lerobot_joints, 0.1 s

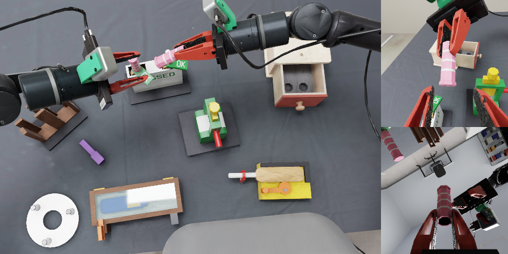R joints 38 152 -85 58 -26 -34, 485 45 340, 1 98 -21, -87 11 48, 20. L joints -43 123 -62 -30 25 42, 459 133 350, 27 -89 -36, -96 -23 -16, 38. Camera 211 64 921, 22 -3 -98, -12 -99 0
{"right_j1.pos": 38.1, "right_j2.pos": 151.6, "right_j3.pos": -84.6, "right_j4.pos": 57.6, "right_j5.pos": -25.8, "right_j6.pos": -33.8, "right_grip.pos": 20, "left_j1.pos": -43.0, "left_j2.pos": 123.0, "left_j3.pos": -62.4, "left_j4.pos": -30.4, "left_j5.pos": 24.8, "left_j6.pos": 42.0, "left_grip.pos": 39}

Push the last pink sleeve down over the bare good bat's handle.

{"right_j1.pos": 38.1, "right_j2.pos": 151.6, "right_j3.pos": -84.6, "right_j4.pos": 57.6, "right_j5.pos": -25.8, "right_j6.pos": -33.8, "right_grip.pos": 0, "left_j1.pos": -42.0, "left_j2.pos": 124.0, "left_j3.pos": -62.8, "left_j4.pos": -29.7, "left_j5.pos": 23.5, "left_j6.pos": 42.6, "left_grip.pos": 39}
